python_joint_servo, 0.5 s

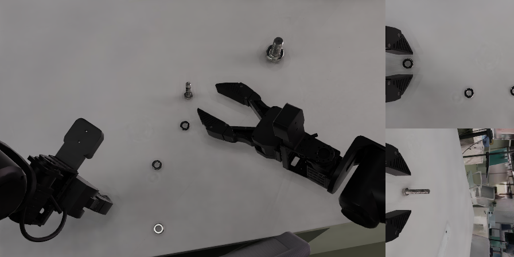R joints -29 -43 64 -88 -46 -8 2, 551 -47 41, 68 67 -29, 70 -71 0, 58. L joints -77 58 -85 -108 96 70 18, 408 203 30, 13 -13 -98, -70 -71 0, 34. Camera 158 59 1033, 33 -6 -94, -17 -98 0
right.servo_j([-0.511, -0.757, 1.108, -1.530, -0.810, -0.144, 0.038])
right.gripper.move(0.058)
left.servo_j([-1.338, 1.019, -1.487, -1.877, 1.677, 1.230, 0.318])
left.gripper.move(0.034)

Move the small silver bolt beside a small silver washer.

right.servo_j([-0.547, -0.654, 1.115, -1.407, -0.784, -0.149, 0.064])
right.gripper.move(0.050)
left.gripper.move(0.033)
